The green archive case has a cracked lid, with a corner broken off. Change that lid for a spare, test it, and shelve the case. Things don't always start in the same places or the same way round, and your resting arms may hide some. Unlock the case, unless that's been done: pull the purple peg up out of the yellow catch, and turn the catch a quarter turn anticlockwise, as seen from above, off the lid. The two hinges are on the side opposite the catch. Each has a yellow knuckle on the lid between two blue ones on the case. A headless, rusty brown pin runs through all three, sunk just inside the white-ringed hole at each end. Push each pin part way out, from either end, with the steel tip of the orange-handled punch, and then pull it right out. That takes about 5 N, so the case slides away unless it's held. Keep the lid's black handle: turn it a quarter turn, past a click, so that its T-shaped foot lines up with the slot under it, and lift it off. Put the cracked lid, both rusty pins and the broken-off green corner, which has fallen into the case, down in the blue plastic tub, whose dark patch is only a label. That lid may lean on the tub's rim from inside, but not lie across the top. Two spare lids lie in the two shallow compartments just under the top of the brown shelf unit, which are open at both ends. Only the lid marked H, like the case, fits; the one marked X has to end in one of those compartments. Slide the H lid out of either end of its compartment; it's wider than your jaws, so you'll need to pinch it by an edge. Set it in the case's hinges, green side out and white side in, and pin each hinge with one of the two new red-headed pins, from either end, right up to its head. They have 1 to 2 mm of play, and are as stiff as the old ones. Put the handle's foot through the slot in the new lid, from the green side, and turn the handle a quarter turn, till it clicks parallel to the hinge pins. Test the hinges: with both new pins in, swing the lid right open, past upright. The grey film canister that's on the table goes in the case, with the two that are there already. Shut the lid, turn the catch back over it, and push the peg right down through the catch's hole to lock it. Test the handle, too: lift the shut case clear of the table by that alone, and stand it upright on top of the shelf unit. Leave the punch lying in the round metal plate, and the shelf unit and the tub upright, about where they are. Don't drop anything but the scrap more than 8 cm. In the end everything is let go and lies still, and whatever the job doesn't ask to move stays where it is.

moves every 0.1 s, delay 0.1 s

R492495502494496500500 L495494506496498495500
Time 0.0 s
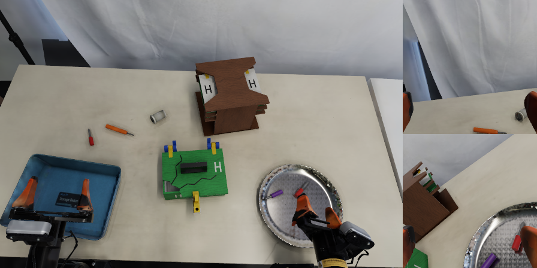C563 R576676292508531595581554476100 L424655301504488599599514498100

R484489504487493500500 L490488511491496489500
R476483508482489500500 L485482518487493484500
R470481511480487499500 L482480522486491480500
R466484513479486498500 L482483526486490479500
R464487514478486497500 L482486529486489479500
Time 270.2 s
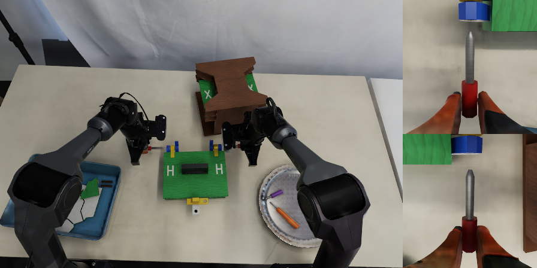C563 R538704344492599514497486599012 L460704341509600501503500400012

hold
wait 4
R499499501 L501500500
R497499501 L502500499501499501490
R497498501
R496497502499500500490
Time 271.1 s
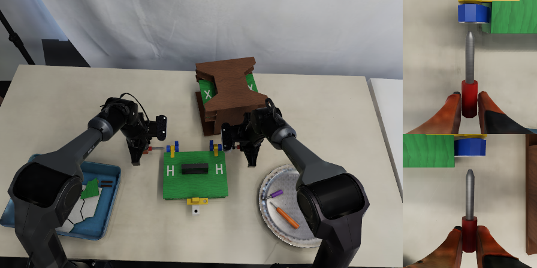C563 R537705344492599513497487599012 L460705341509600501503500400012

R497497503 L499498501
R498497502 L498498501
R499497501 L500498501
R500497500 L502498501
R498497501 L504498501
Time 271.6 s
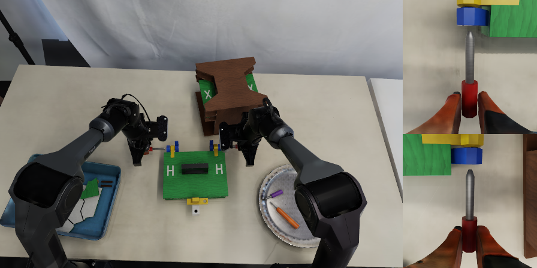C563 R536705344491599513497487599012 L461705341508600501504500400012

R496497500 L505498502
R495498500 L505498502
R495498500 L506498503
R494498500 L505499503
R494498501 L506499502
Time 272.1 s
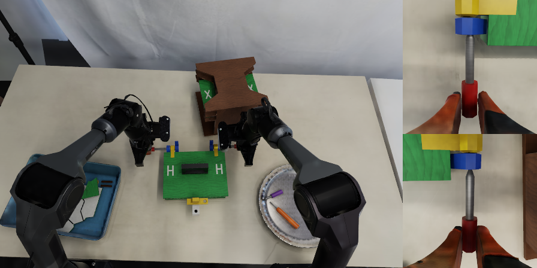C563 R535705344491599513498487599012 L463705341508600501504501400012

R495498501 L504499502
R496498501 L503499501
R497498501 L502499501
R498498501 L502499501
L502499501
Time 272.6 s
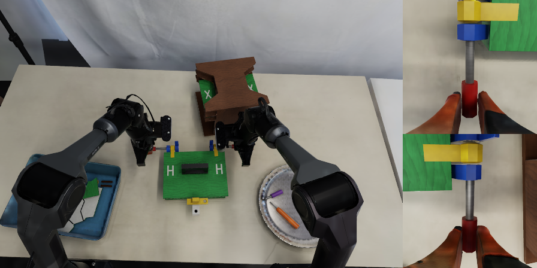C563 R533704344491599512498487599012 L463705341508600502504501400012

L502499501
L502499501
hold
hold
hold
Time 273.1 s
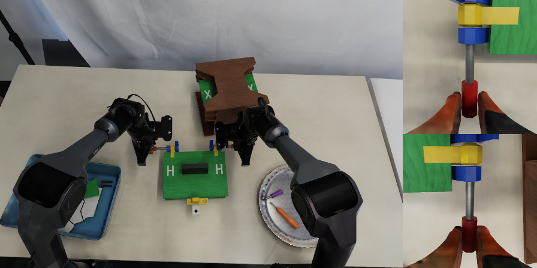C563 R533704344491599512498488599012 L464704341508600502504501400012

R497500500
R494500500
R491500500
R488501499
R485501499
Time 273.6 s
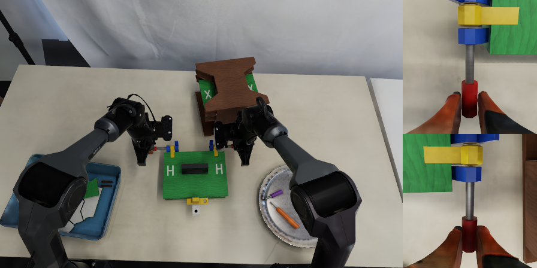C563 R533704344493599512498488599012 L464704341508600502504501400012

R482501498499499502490
R480501498
R481501498
R481501497
R480501497
